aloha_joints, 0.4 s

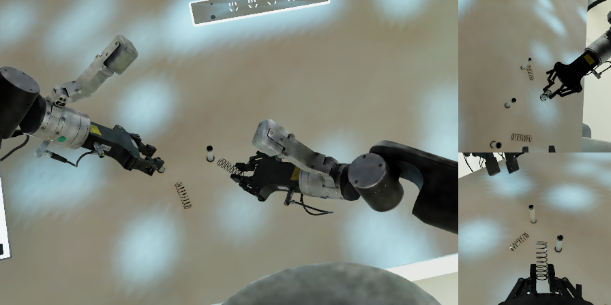R joints 47 57 -76 -109 61 21 4, 408 -30 98, 39 71 -58, 85 -52 -7, 16. L joints -102 39 125 -73 -80 29 -61, 441 118 173, -17 -66 -73, -85 -28 45, 29. Camera 114 48 1079, 32 -6 -94, -19 -98 0
[-1.787, 0.674, 2.185, -1.277, -1.396, 0.515, -1.067, 0.41, 0.814, 0.997, -1.325, -1.908, 1.069, 0.369, 0.065, 0.23]

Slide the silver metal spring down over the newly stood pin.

[-1.753, 0.699, 2.149, -1.255, -1.390, 0.506, -1.113, 0.42, 0.809, 0.871, -1.321, -1.806, 0.957, 0.254, 0.159, 0.01]
